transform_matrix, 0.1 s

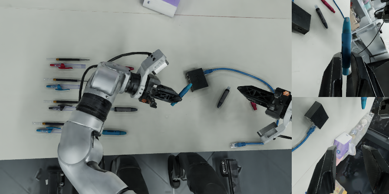R 280 -86 143, 45 73 -51, -3 59 81, 31. L 268 56 89, -16 -94 -29, -61 -14 78, 10. Camera 133 212 701, 21 -13 -97, 3 -99 14
right matrix: -0.891 -0.034 0.452 0.280 0.349 0.585 0.732 -0.086 -0.290 0.810 -0.510 0.143; gripper: 0.031
left matrix: 0.776 -0.610 -0.158 0.268 -0.299 -0.137 -0.944 0.056 0.555 0.780 -0.289 0.089; gripper: 0.010

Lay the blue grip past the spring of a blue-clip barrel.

right matrix: -0.900 -0.031 0.435 0.274 0.338 0.581 0.740 -0.110 -0.276 0.813 -0.512 0.144; gripper: 0.032
left matrix: 0.608 -0.770 -0.192 0.278 -0.523 -0.207 -0.827 0.099 0.597 0.603 -0.529 0.076; gripper: 0.000
